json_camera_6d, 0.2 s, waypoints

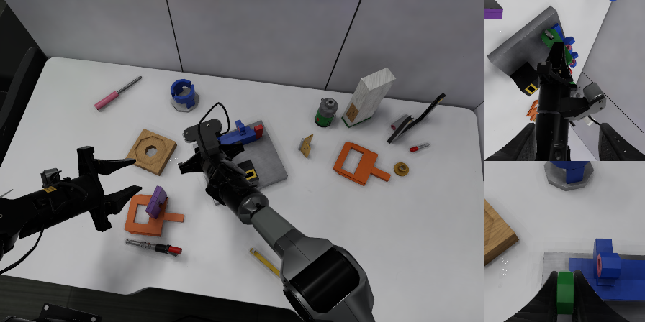R -85 -32 864, -26 -32 91, 92 -35 14, 8. L -202 27 665, 60 -29 74, -10 -95 -29, 45. Camera 870, 0 -38 -92
{"right": {"position": [-0.085, -0.032, 0.864], "rotation": [-0.274, -0.879, -0.390, 0.925, -0.352, 0.145], "gripper": 0.008}, "left": {"position": [-0.202, 0.027, 0.665], "rotation": [-0.790, -0.096, 0.605, -0.104, -0.953, -0.286], "gripper": 0.045}}

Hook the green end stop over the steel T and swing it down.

{"right": {"position": [-0.080, -0.018, 0.865], "rotation": [-0.284, -0.898, -0.336, 0.929, -0.345, 0.136], "gripper": 0.005}, "left": {"position": [-0.202, 0.027, 0.665], "rotation": [-0.790, -0.097, 0.606, -0.102, -0.953, -0.286], "gripper": 0.045}}
